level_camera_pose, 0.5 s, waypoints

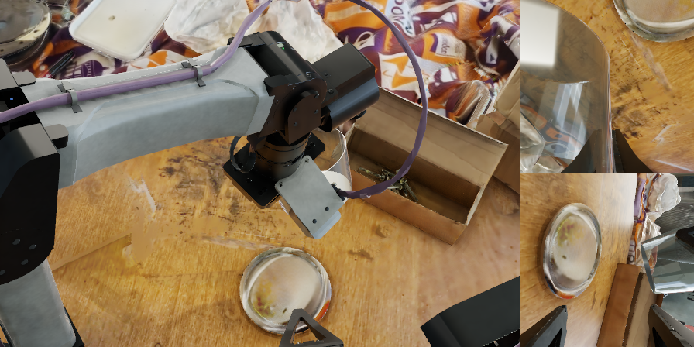R 47 671 198, -13 42 90, -6 -91 41, 54. L 11 626 380, -6 97 23, -71 13 -70, 6. Camera 760, 0 85 53, 100 0 0
R512668299487542590494409541054 L503656345494597523429513430006

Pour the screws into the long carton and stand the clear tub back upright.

R512668299487542590494409541055 L486661352479578559418518446000
